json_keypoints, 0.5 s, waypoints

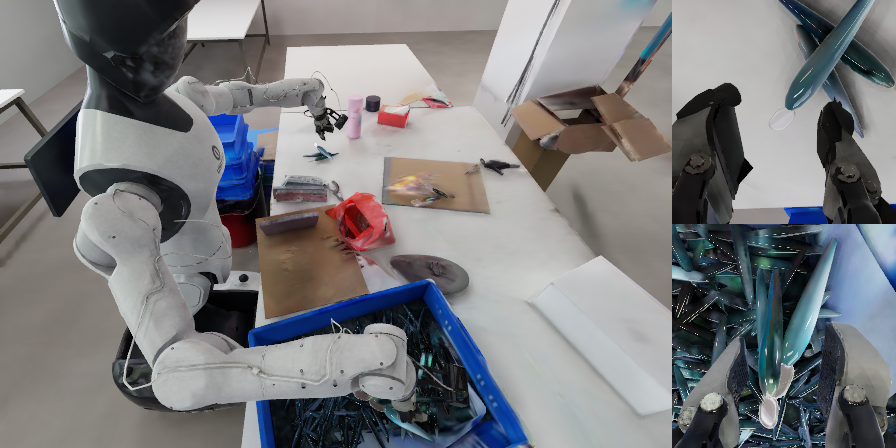R 562 -491 136, 39 -10 -92, -23 -97 1, 41. L 420 671 127, 22 22 -95, -49 -82 -30, 41. Camera 378 -634 885, 5 68 -73, 100 -7 0
{"right": {"points": [514.9, -479.0, 245.6, 568.8, -460.9, 135.5, 554.7, -520.5, 135.8]}, "left": {"points": [393.5, 644.9, 241.1, 405.3, 646.2, 117.8, 435.5, 696.1, 136.4]}}

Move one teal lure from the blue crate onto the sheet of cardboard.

{"right": {"points": [504.2, -494.4, 171.6, 567.3, -490.7, 65.2, 534.0, -541.3, 61.0]}, "left": {"points": [388.9, 640.5, 182.4, 373.4, 655.5, 60.5, 424.1, 686.9, 73.2]}}
